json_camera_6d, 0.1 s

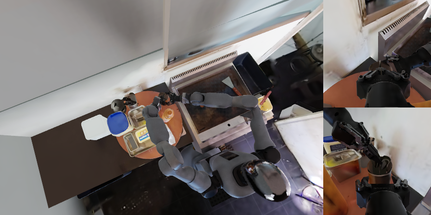R 5 -80 1355, -88 -6 47, 19 -96 23, 76. L 13 -92 1289, 28 -44 85, 91 39 -10, 4. Camera 1345, 0 -23 -97
{"right": {"position": [0.005, -0.080, 1.355], "rotation": [-0.430, -0.288, -0.856, 0.189, -0.956, 0.227], "gripper": 0.076}, "left": {"position": [0.013, -0.092, 1.289], "rotation": [0.290, -0.808, -0.513, 0.915, 0.391, -0.099], "gripper": 0.004}}

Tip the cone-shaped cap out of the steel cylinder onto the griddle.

{"right": {"position": [0.007, -0.079, 1.357], "rotation": [-0.431, -0.294, -0.853, 0.188, -0.954, 0.234], "gripper": 0.093}, "left": {"position": [0.010, -0.092, 1.285], "rotation": [0.295, -0.806, -0.513, 0.912, 0.398, -0.101], "gripper": 0.045}}
